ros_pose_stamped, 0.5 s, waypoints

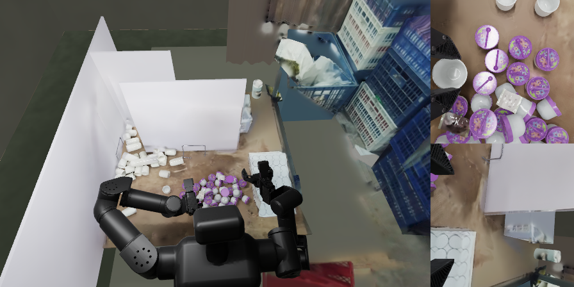R 478 -229 223, 81 11 -57, 13 -99 0, 108. L 302 105 106, 19 1 -98, 14 -99 2, 42. Camera -109 13 1417, 53 -3 -85, -5 -100 0
right_pose: {position: {x: 0.4776, y: -0.2295, z: 0.2234}, orientation: {x: -0.884, y: -0.060, z: -0.463, w: 0.031}}
right_gripper: {position: 0.1080}
left_pose: {position: {x: 0.3016, y: 0.1051, z: 0.1063}, orientation: {x: 0.993, y: 0.072, z: 0.094, w: 0.002}}
left_gripper: {position: 0.0419}

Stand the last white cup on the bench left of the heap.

left_pose: {position: {x: 0.2888, y: 0.2371, z: 0.0754}, orientation: {x: 0.989, y: 0.037, z: 0.142, w: 0.003}}
left_gripper: {position: 0.0410}
